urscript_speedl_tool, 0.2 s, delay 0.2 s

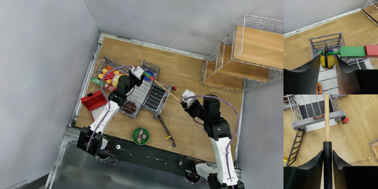R 239 852 110, -48 72 51, 66 -9 75, 18. L 9 909 313, 63 24 74, 76 -1 -65, 30. Camera 1117, 0 98 19, 100 0 0

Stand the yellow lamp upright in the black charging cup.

speedl(in_tool([0.000, 0.000, 0.000, 0.00, 0.00, 0.00]), a=5) # right
rq_move(255) # right
speedl(in_tool([-0.007, -0.030, 0.002, -0.05, -0.03, -0.01]), a=5) # left
rq_move(195) # left
